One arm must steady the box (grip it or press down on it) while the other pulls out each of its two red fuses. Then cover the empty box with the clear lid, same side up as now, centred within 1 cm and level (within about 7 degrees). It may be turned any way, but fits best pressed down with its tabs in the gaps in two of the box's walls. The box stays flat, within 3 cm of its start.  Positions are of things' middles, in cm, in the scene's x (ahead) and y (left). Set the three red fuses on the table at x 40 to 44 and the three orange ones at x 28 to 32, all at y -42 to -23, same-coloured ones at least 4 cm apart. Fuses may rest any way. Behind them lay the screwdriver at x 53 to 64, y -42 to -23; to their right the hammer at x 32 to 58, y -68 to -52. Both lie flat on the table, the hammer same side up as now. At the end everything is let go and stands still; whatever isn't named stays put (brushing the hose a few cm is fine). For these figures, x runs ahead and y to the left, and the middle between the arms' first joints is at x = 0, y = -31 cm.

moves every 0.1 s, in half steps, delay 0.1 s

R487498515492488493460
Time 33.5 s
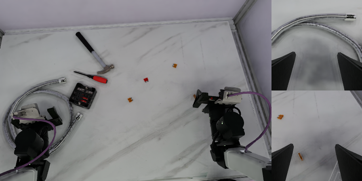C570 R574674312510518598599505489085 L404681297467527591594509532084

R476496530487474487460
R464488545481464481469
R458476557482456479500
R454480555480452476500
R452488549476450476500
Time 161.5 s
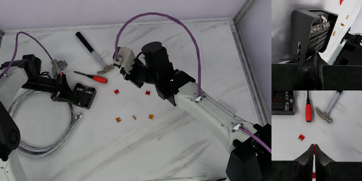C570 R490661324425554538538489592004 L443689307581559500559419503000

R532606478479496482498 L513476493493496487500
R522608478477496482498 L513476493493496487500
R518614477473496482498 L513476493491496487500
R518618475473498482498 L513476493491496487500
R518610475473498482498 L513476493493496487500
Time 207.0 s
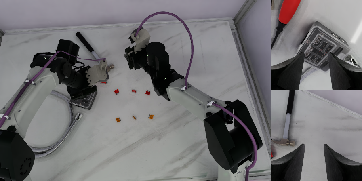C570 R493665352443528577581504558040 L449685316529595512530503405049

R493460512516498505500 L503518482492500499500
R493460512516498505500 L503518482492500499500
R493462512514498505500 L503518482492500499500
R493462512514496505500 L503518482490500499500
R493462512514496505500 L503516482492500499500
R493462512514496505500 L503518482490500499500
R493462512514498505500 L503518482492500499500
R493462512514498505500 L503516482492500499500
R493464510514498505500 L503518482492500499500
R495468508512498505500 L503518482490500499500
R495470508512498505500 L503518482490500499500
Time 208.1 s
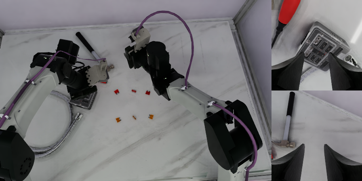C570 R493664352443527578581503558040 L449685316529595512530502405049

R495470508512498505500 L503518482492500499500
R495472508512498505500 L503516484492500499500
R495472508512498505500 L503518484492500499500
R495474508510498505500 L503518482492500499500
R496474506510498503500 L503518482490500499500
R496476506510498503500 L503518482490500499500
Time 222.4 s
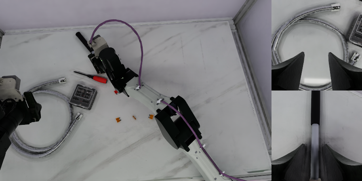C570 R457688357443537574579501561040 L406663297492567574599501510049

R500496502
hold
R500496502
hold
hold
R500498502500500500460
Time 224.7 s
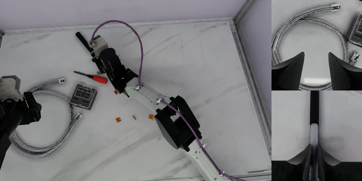C570 R457687357443535574580501560014 L406663297492567574599501510049

R487330517530500526490
R487334515528500524490
R487340515526500524490
R489346515526500522490
R489348515524500522490
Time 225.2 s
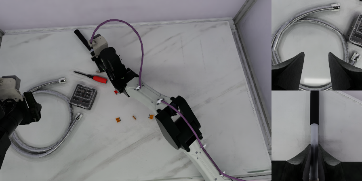C570 R457685358443533575580501560014 L406663297492567574599501510049

R489348513526500522490
R489348513526500522490
R489348513524500522490
R489348515524500522490
R489346515524500522490
R487346515526500522490
R487346515526500522490
R500500500500500500490
hold
R500494500
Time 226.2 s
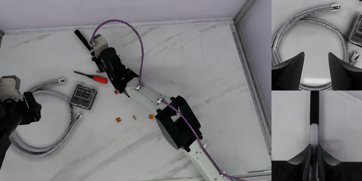C570 R457686357443534575580501560014 L406663297492567574599501510049

R498488502
R496478504
R496474506506500504490
R493446508509500509490
R491420511515500511490
R489392513519500515490
R487366515523500520490
R487340519528500524490
R487340519528500524490
R487342517528500522490
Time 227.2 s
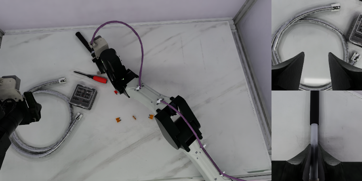C570 R457687357443534575580501560014 L406663297492567574599501510049

R487344517526500522490
R487348515526500522490
R487348515524500522490
R487348515524500522490
R487348515524500522490
R487348515524500522490
R487348515525500520490
R489352515525500520490
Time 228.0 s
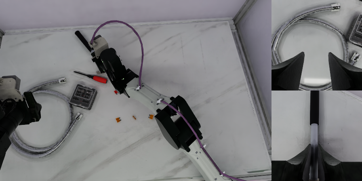C570 R457684357443532575580501560014 L406663297492567574599501510049

R489342517526500522490
R487340517528498522490
R489340515528498522490
R491358513525500520490
R512330505528500522490
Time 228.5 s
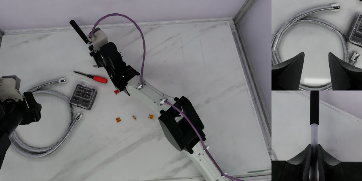C570 R456672359441523577580502560014 L406663297492567574599501510049

R514340503527500520490
R512354503525500518490
R526338498527500518490
R553378492523500512490
R579412484518500505490
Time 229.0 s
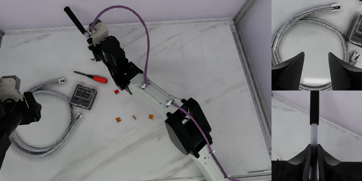C570 R458656357440513579580503561014 L406663297492567574599501510049

R595426485518500503490
R576432498518500503490
R574436498520498504490
R571440491520496502490
R582450480518494499490
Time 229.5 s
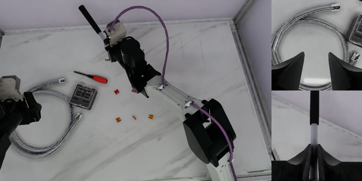C570 R475655355442514580581501559014 L406663297492567574599501510049

R560446482518494499490
R561442485520494502490
R569442489522496502490
R584454482520496500490
R567456489518496499490
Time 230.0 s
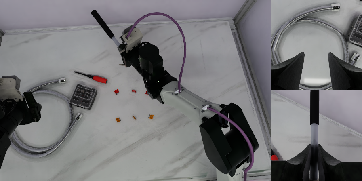C570 R488655350441514580580498560014 L406663297492567574599501510049

R567454491518496497490
R567456487518494497490
R580464480518494495490
R560464482516492497490
R565464487516494497490
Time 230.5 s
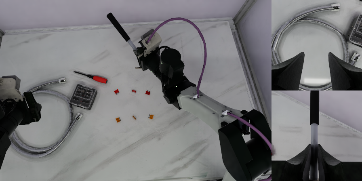C570 R503654347442514580580495559014 L406663297492567574599501510049

R569468487518494495490
R580476478517494493490
R561474483514494495490
R563474487516494495490
R563474485517492493490
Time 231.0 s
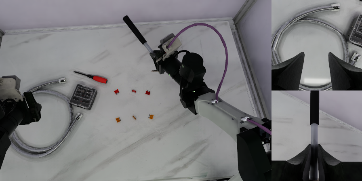C570 R518654345443513581581492558014 L406663297492567574599501510049

R576482476515492491490
R558482480513492493490
R563482483515494493490
R565484483515492493490
R576492476513492491490
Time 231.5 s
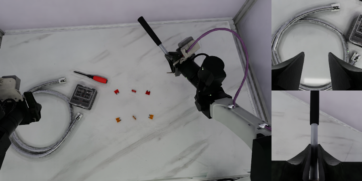C570 R532653341443513581581489558014 L406663297492567574599501510049

R558492480511490491490
R561490483513492491490
R562492481513490491490
R570500471511490491490
R554500476509490491490
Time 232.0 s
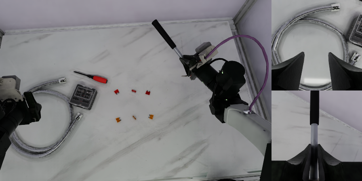C570 R546654338443512581580485558014 L406663297492567574599501510049

R562498479509492491490
R562498479509490491490
R570504471507488488490
R556506474507490490490
R554524476501490492490
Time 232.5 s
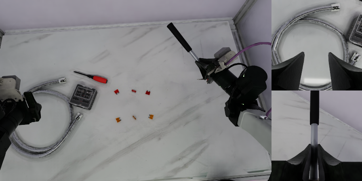C570 R562653335445511583581480556014 L406663297492567574599501510049

R544546473494488494490
R536552473490486495490
R524578476482488499490
R511604481474490502490
R495628482465490505490
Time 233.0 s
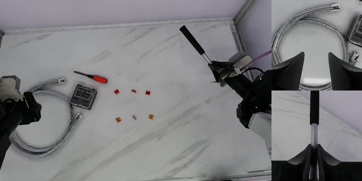C570 R571656333445512583580478556014 L406663297492567574599501510049

R490638479461490507490
R490608479469492506490
R492588477473492506490
R492578473473494506490
R492568475478494504490
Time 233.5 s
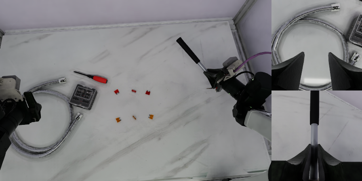C570 R570669332444521580580488559014 L406663297492567574599501510049

R490576471473494506490
R490578471473494506490
R492580469471494506490
R492574471473494506490
R492570471476494504490
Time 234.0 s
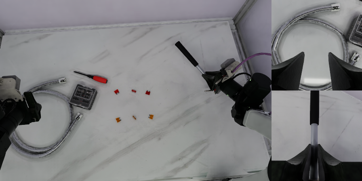C570 R570674331443525579580493560014 L406663297492567574599501510049

R492566471478494504490
R492568471478496504490
R492570469475496506490
R492572469475496506490
R494564473478496504490
